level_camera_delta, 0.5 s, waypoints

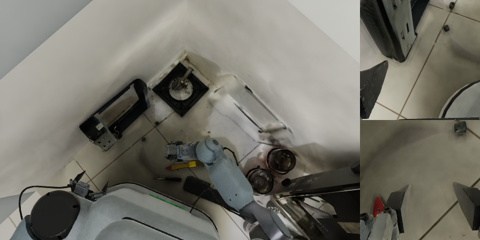R -64 1293 54, -60 80 2, 2 -1 100, 49. L -329 1092 -49, 26 71 65, 93 0 -37, 101. Camera 1358, 0 99 16, 100 0 0

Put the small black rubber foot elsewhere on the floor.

R385505561500521512501 L500500500500500500500
